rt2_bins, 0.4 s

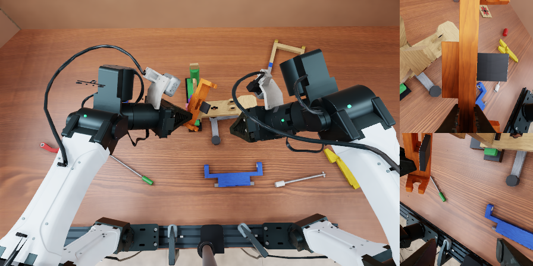R 243 -68 260, 11 58 -80, 25 -80 -55, 51. L 287 61 236, 23 -80 -55, -61 -56 57, 12. Camera 62 30 787, 31 0 -95, -1 -100 0

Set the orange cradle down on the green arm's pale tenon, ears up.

0 140 115 126 128 165 110 114 114 107 92 118 113 98 255
